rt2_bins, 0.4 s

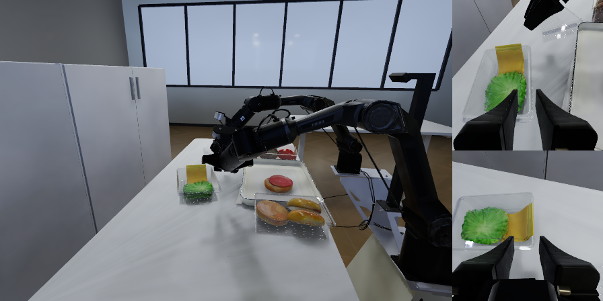R 557 -16 125, 61 33 -72, 38 -92 -11, 32. L 495 155 124, 41 -71 -57, -90 -40 -15, 22. Camera 360 802 398, 17 -93 -32, -98 -19 1

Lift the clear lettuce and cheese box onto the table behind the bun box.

0 128 128 128 128 128 128 171 128 128 128 127 128 128 198
